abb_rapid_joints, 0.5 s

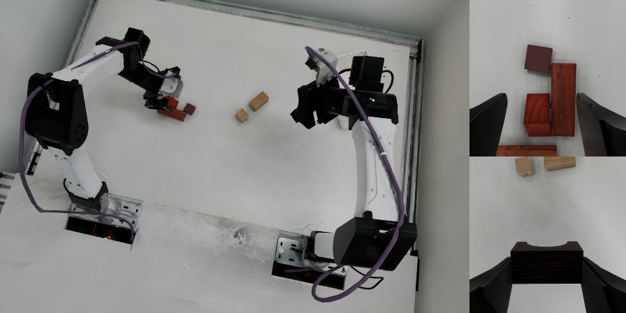R joints 3 87 81 -54 -34 -29, 336 -193 221, 34 59 -74, 72 -66 -19, 59. L joints -4 112 78 -55 46 93, 355 183 73, -4 -72 -70, -99 10 -5, 62. Camera -31 -84 998, 26 5 -96, 21 -98 0
T_ROB_R: MoveAbsJ [3.5,87.0,80.7,-53.7,-33.6,-28.9], vmax, fine, tool0;
T_ROB_R: g_MoveTo 58.8;
T_ROB_L: MoveAbsJ [-3.9,111.9,77.9,-54.5,45.8,93.1], vmax, fine, tool0;
T_ROB_L: g_MoveTo 62.1;

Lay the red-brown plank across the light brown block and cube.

T_ROB_R: MoveAbsJ [2.3,85.0,76.9,-51.1,-28.4,-35.0], vmax, fine, tool0;
T_ROB_R: g_MoveTo 42.9;
T_ROB_L: MoveAbsJ [-4.5,112.4,77.7,-58.1,45.6,94.0], vmax, fine, tool0;
T_ROB_L: g_MoveTo 62.8;
